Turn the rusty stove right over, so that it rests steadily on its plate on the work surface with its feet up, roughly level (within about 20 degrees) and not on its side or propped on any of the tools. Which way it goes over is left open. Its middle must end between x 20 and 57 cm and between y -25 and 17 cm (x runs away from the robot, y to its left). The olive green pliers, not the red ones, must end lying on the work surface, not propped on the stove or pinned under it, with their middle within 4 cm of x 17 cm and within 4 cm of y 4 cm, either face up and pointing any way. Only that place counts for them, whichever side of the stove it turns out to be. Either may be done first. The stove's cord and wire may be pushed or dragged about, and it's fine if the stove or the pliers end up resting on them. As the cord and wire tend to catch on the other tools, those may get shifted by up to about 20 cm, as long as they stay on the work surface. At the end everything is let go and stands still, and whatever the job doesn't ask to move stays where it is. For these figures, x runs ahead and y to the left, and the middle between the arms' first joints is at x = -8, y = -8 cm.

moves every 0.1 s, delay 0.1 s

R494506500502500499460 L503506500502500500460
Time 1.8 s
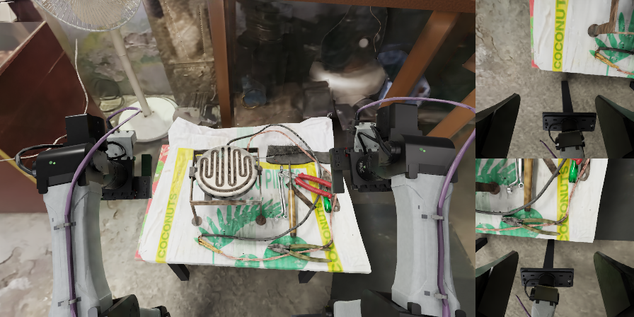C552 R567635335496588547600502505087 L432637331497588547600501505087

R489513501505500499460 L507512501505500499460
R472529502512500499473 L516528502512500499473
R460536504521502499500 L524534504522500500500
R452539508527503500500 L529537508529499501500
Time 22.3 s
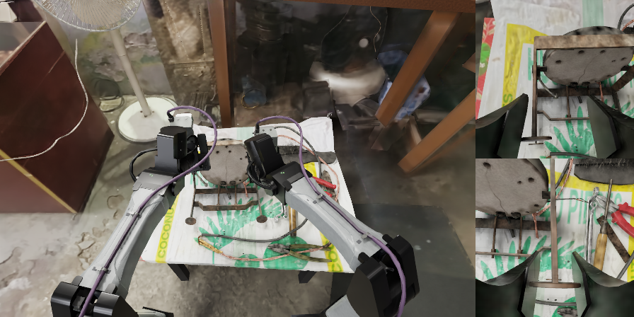C552 R515660367495564577600498508036 L464648372505549587600491500068

L476549469480492509500
L476549468480492510500
L476549468480492510500
L478547469480492509500
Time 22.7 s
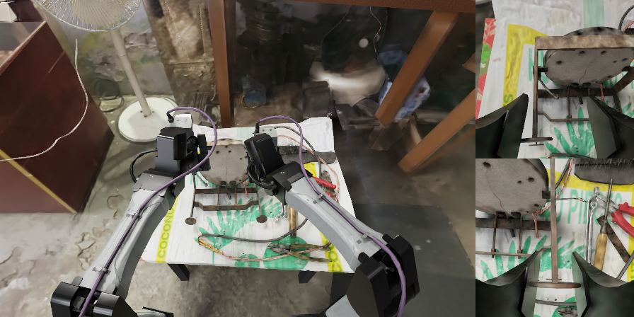C552 R515660367494564577600498509036 L463648371502549587600492501068

L481545471480494508500
L486538474481496506500
L490528478485497505500
L494521483488498503500
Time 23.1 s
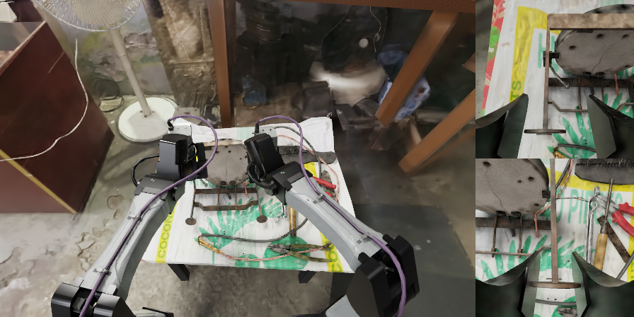C552 R515660367494564577600498509036 L459655367496557582600497506068

L496517486490499502500
L498514489492500501500
L499510492494500501500
L500507495496500500500
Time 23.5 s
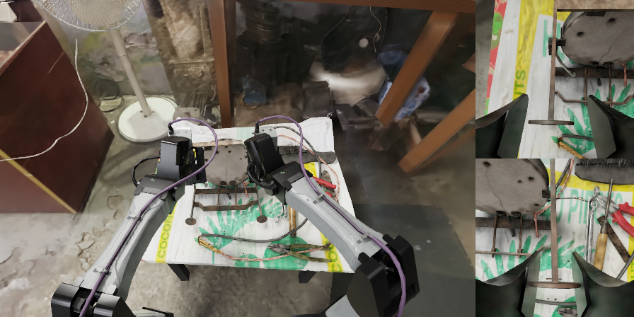C552 R515660367494564577600498509036 L458659364494562578600500507068

L501504498
hold
L501500501
L501500502
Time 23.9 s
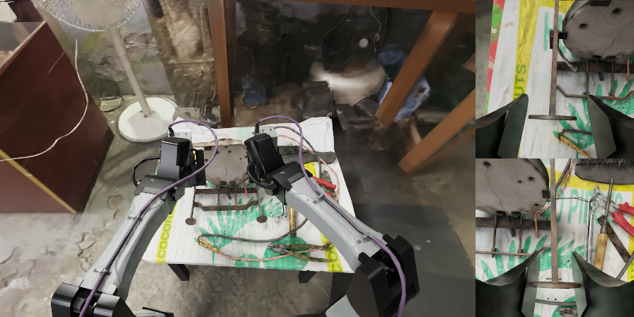C552 R515660367494564577600498509036 L458660363494564577600500508068

L501500502
L501500502
L501500502
L501499502
L501499502
L501499502
L501498502
L501498502
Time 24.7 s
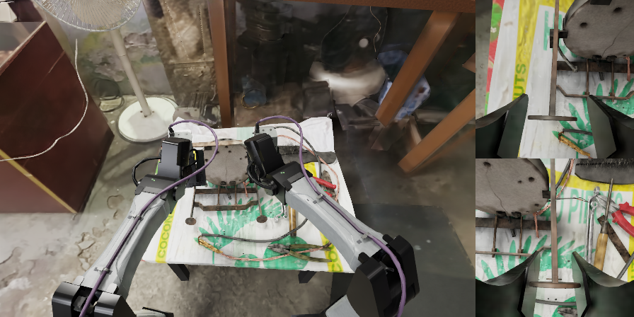C552 R515660367495564577600499508036 L458660363494564577600500508068

L501498501
L501497501501501500460
L501497501501501500460
L501498501501501500460
L503497501501502499464
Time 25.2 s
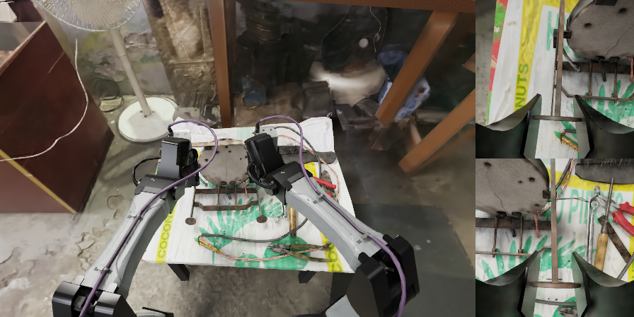C552 R515660367494564577600499508036 L457660363492564576600501509037

L503497501501502499464
L503497501501501499464
R500495498 L503493499
R500491496499500500490 L503488497500501498490
R500483493498500500490 L502481494499501498490
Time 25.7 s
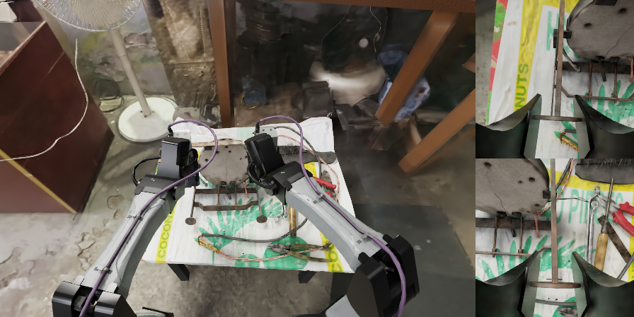C552 R515660367494564577600499508036 L457660363492564576600501509037

R500476490497500500490 L502473491497501499490
R499472491 L502470492
R498470495499499501490 L500466495501500499490
R496473501 L499467500504500500490
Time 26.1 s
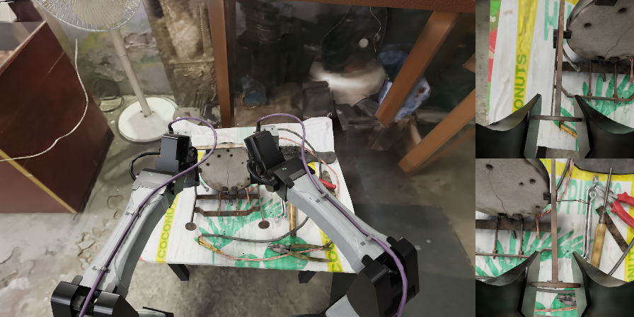C552 R516657362496570572600499507036 L458658360495571570600500508037

R496474505503499501490 L498468505506499500490
R495478511505499501490 L498471510508499501490
R495481515506499501490 L498473515509499501490
R494483523508499502490 L497475522511499501490
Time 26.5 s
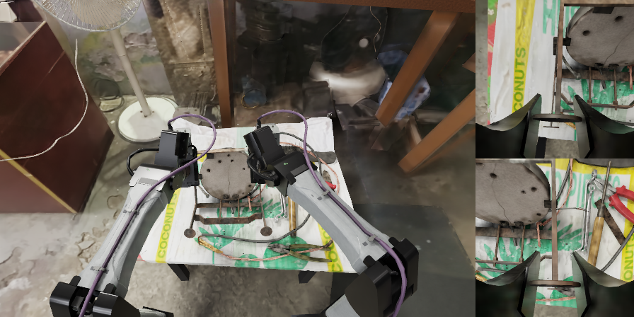C552 R516656362496572569600498507036 L458657359495573568600500507037

R494485529509499502490 L497476528512499501490
R493487538511498502490 L497479537514499501490
R491489547513498501490 L498481546516499501490
R491492556514497501490 L498484554517499501490
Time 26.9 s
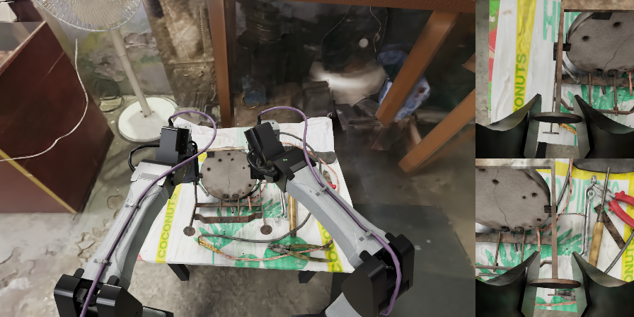C552 R516655367496569572600499506036 L458656365495570571600500507037

R491496560514497500490 L497488558517499501490
R491498549512497500490 L498489548514500501490
R492501549511496499490 L498491547513500501490
R493502549511496498490 L498492547513500501490
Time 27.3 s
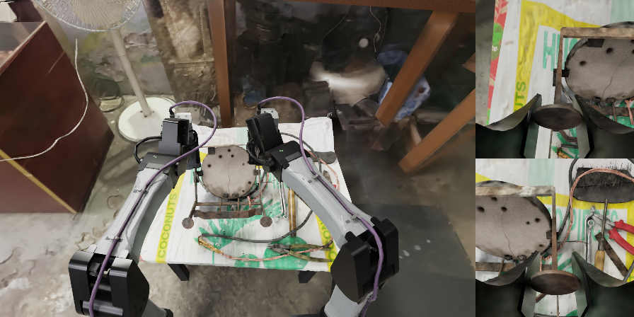C552 R515654380496561579600501504036 L457656378495563578600499508037

R493504553511496498490 L498493551513500501490
R491506555511495498490 L498494554514500501490
R492507555510495498490 L498495554513501502490
R492508553510495497490 L498494551513501502490
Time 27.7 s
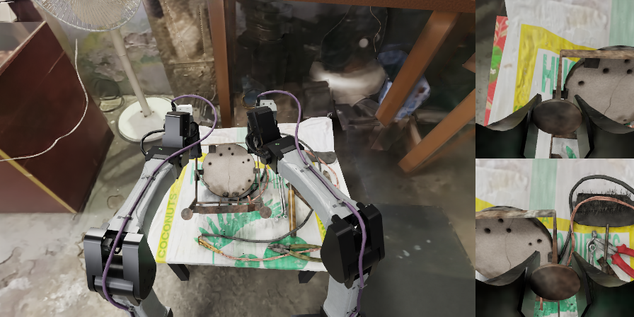C552 R514656395496555584600502504036 L457658392494557582600498508037

R492509552510495497490 L498495551513501502490
R493509552510495496490 L498495551513501502490
R493508546509495496490 L498493544512501502490
R493509546509495496490 L498493545513501502490
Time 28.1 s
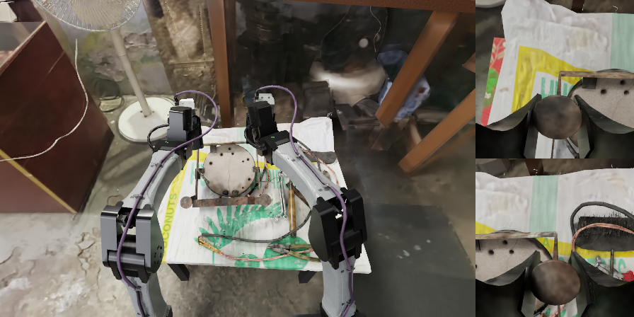C552 R513660408496549587600503503036 L456663405494552585600498508037

R493509547509495496490 L498493546513501502490
R494506539509495496490 L498489539512501502490
R494507540509495496490 L499490541513501503490
R494508540509495496490 L499489542513501503490
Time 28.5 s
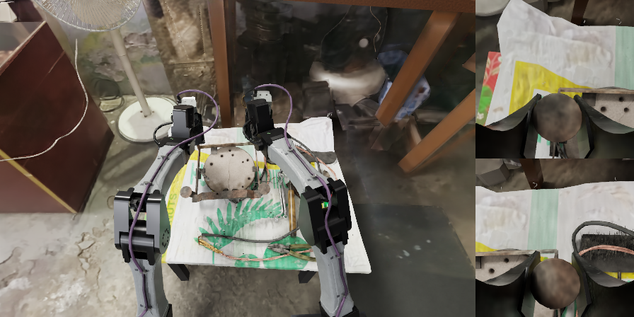C552 R513665418496547588600503502036 L455668414494550587600498508037

R493510544509495495490 L498492545513501502490
R493510542510495495490 L498491544514501502490
R492501531510494495490 L497483533514501502490
R492498526510494495490 L498480529514501502490
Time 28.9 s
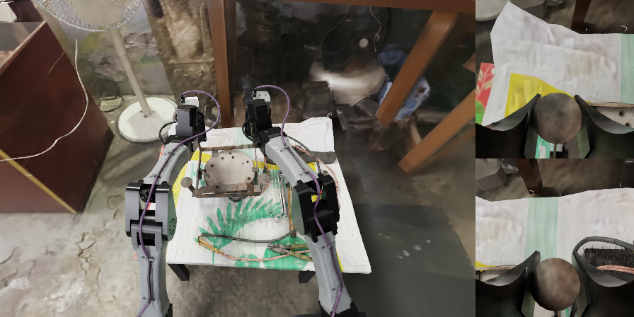C552 R513672428497546589600504502036 L455675424494548587600498508037

R492497525510494495490 L497480528514500502490
R491497525510494495490 L497480528513500502490
R491497523510494495490 L497481527514500502490
R491496520510494494490 L497482524513500501490
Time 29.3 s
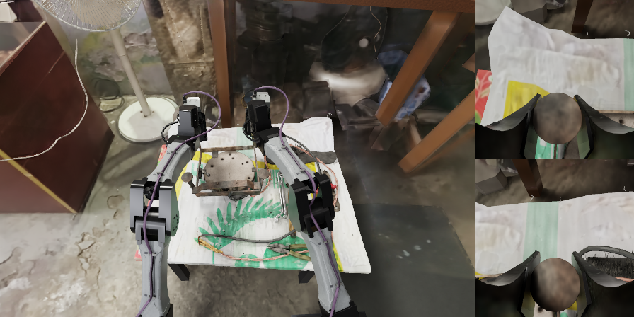C552 R513675432496544590600505502036 L455677427493547588600500508037

R491498518509494494490 L497484522512500500490
R491498516509494493490 L497486521511500500490
R491500515508494493490 L497488519511500500490
R491502514508494493490 L497491517511500499490
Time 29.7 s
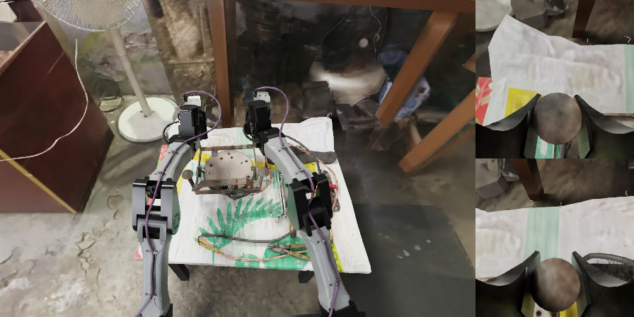C552 R513676434496542590600506502036 L455677430493544589600500507037

R491502512507494493490 L497491516510500499490
R491503511507494492490 L497493515510500499490
R491504510506494492490 L497494514509500499490
R492504509506494492490 L497494513509500499490
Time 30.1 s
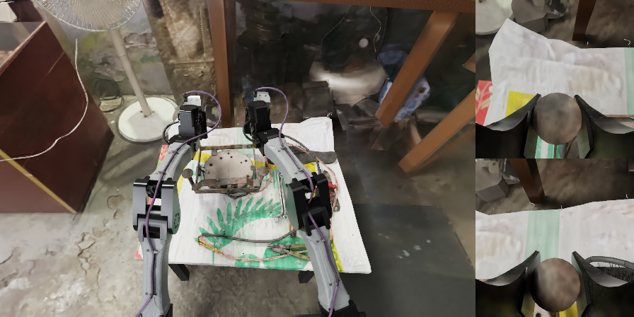C552 R513676435496541591600506502036 L455677431493543590600501507037

R492504509506494492490 L498494513508500499490
R492504508506494492490 L498494512508500499490
R492504508506494492490 L498494512508500499490
R492505508505494492490 L498494512508500499490
R493504507505494492490 L498494511508500499490
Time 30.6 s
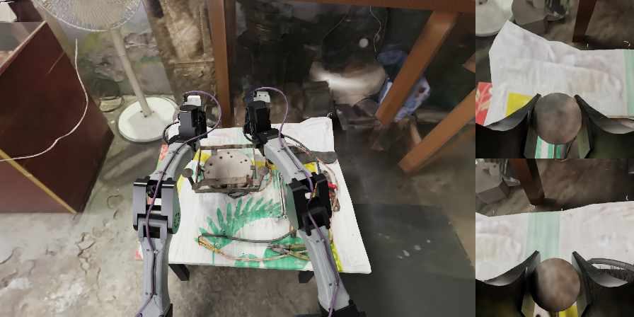C552 R512676436496539592600506502036 L455677431493541591600500507037

R493505504503494493490 L499494509506500499490
R494505501501495493490 L499494506505500499490
R495505499500495493490 L500495504504500499490
R496506498498496493490 L500495503503500500490
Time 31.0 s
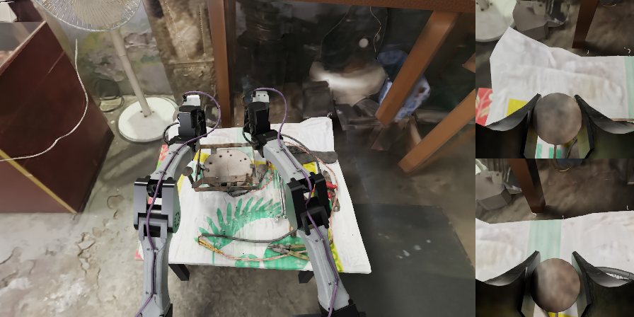C552 R512675438495534594600505504036 L454677433493538592600500508037

R496507497498496494490 L501495502
R496507496497497495490 L501496502
R496507496497498496490 L501496501
R497507496497498498490 L501496501
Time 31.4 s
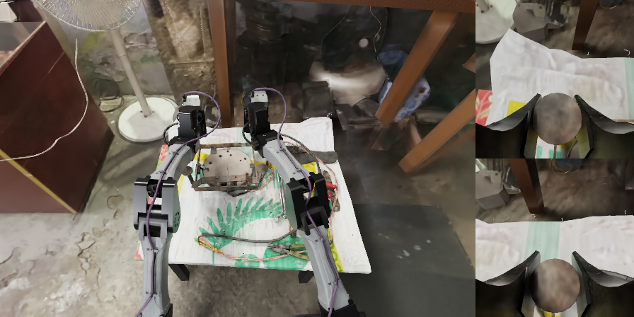C552 R512675438494534594600501506036 L454677433493537593600500507037

R497507496497498498490 L501496501
R497507496497499499490 L500496501
R496507496497499499490 L501496501
R497507496497499500490 L501496501
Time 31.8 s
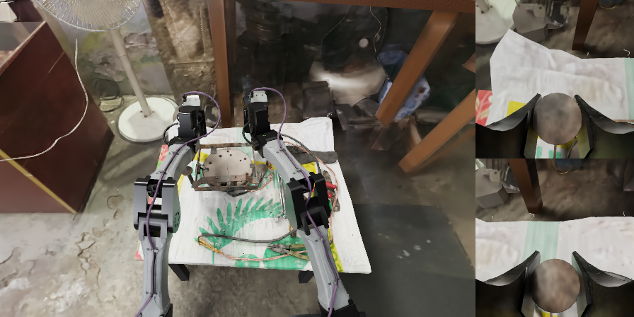C552 R512675438494534594600499506036 L454677433493537593600500507037

R497506496497500500490 L500496501
R497506496497500501490 L500496501
R497506496497500501490 L500496501
R497506497497500501525 L500496501501500500524
R497506497497500501525 L500497501501500500524
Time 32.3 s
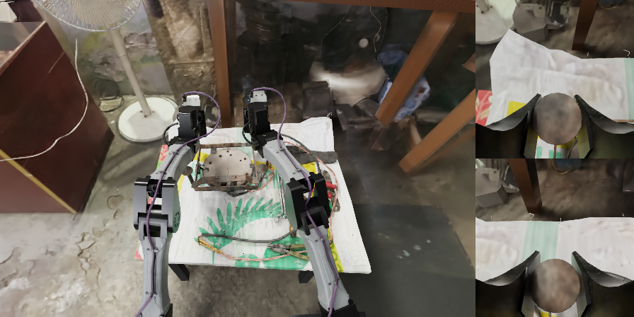C552 R512675438494534594600498507037 L454676433493537593600500507037

R497506497497500501523 L500497501501500500522
R509504500498504503500 L498508495495499500500
R510504501498504504500 L498514492492499501500
R510504501498504504500 L498515492492499501500
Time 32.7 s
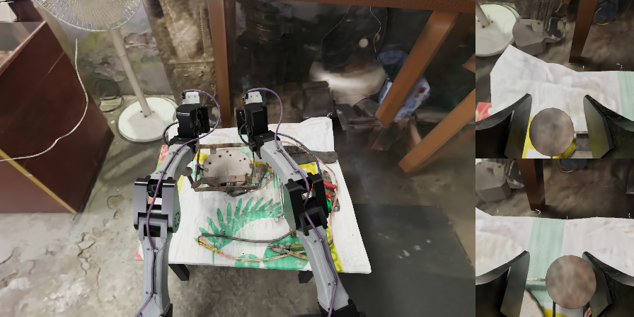C552 R508675437491535593599496511061 L455672436494529595600498506060

R510503501498504504500 L498514492492499501500
R509497499499504503500 L497508490492499501500
R509489498499504502500 L498500489493499501500
R509470491500503501500 L498477482494499500500
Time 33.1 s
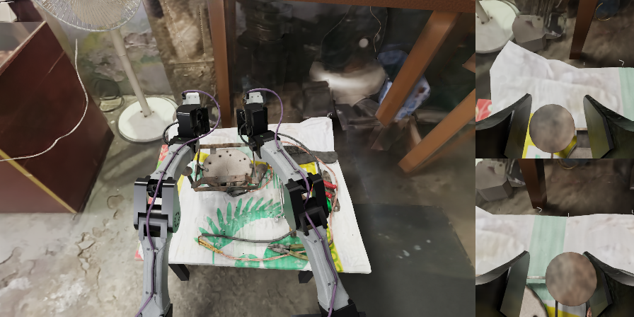C552 R508677436491538592599499510061 L454674435494533594600499506060

R509449486501503500500 L499455476495499500500
R510426472501502500500 L497432460495499500500
R510405461502502501500 L496410447496499499500
R516403445501497501500 L486411432496499499500
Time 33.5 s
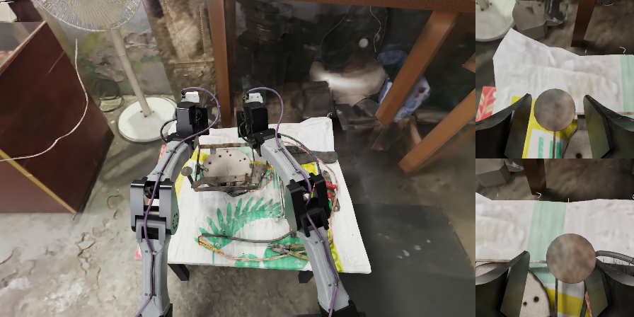C552 R509671429492546589599498510061 L454665428494540592600500506060

R522418433498492501500 L477429421493499499500
R531449425494487499500 L471464419489499500500
R536474425490484497500 L465494425485499500500
R540493426488481494500 L469513442485499500500
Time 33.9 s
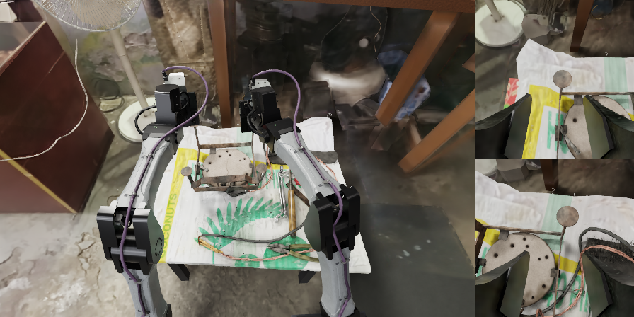C552 R511648405478549584597503523061 L448639407494538592600498508060

R543497428488479493500 L478518456487500500500
R542498426490476492500 L490514470490502500500
R539496423491474492500 L497509478493503501500
R537499420491472490500 L498504483495502501500
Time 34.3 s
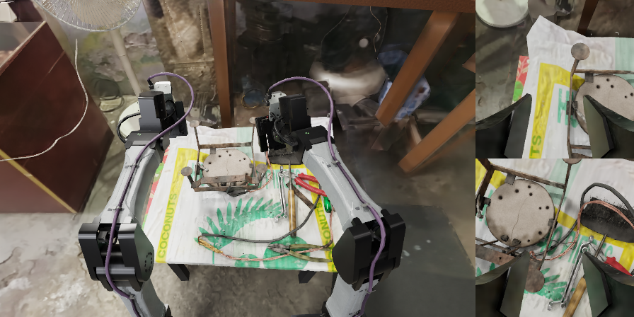C552 R523648383464562570590504542061 L444643400494546589600498508060

R535504419491471489500 L497502484496501501500
R533515418490469488500 L496502485497501501500
R532524417489468487500 L496501485497501501500
R529535418489467486500 L496500487
